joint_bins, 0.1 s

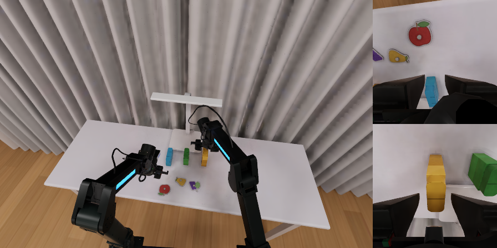R joints 23 137 121 -65 5 25, 467 -63 136, 18 -1 -98, 3 100 0, 47. L joints -9 91 51 -33 4 1, 317 193 128, 28 -12 -95, 18 98 -7, 31. Camera -80 12 983, 65 4 -76, 7 -100 1

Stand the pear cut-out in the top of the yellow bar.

127 103 100 138 129 128 145 127 142 133 130 140 160 90
